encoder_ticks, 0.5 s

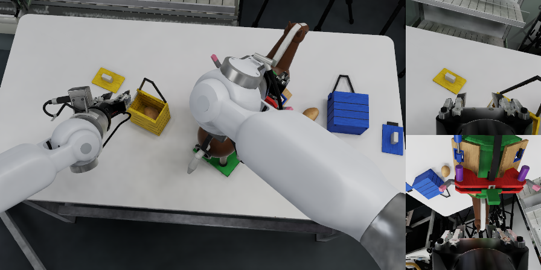R joints 86 72 -107 95 8 -6 -68, 603 -173 365, 61 -38 -70, 56 83 4, 39. L joints -37 -39 82 -101 -132 5 -44, 654 199 120, 72 -8 -69, 7 -98 19, 48. Camera 184 -41 1081, 35 1 -94, 4 -100 0
3030,2872,827,3128,2138,1984,1271,39,1624,1606,2977,894,543,2110,1549,48

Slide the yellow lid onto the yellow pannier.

3030,2872,827,3128,2138,1984,1271,39,1636,1621,3040,1040,738,2251,1829,47
